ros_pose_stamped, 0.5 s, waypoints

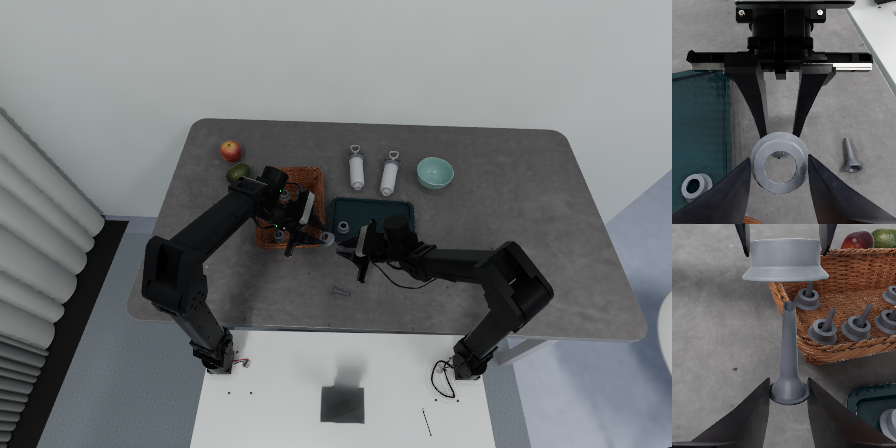R 275 9 104, 25 86 -45, 97 -22 11, 20. L 275 61 173, -7 -79 -61, -97 19 -13, 31. Camera -185 22 953, 54 0 -84, 2 -100 1
right_pose: {position: {x: 0.2749, y: 0.0086, z: 0.1038}, orientation: {x: -0.646, y: -0.553, z: -0.440, w: 0.288}}
right_gripper: {position: 0.0205}
left_pose: {position: {x: 0.2754, y: 0.0608, z: 0.1731}, orientation: {x: 0.548, y: -0.711, z: 0.324, w: 0.299}}
left_gripper: {position: 0.0315}

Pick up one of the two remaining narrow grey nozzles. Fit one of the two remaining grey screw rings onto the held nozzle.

right_pose: {position: {x: 0.2760, y: 0.0112, z: 0.1090}, orientation: {x: -0.628, y: -0.563, z: -0.453, w: 0.290}}
right_gripper: {position: 0.0000}
left_pose: {position: {x: 0.2720, y: 0.0582, z: 0.1805}, orientation: {x: 0.539, y: -0.710, z: 0.334, w: 0.306}}
left_gripper: {position: 0.0000}
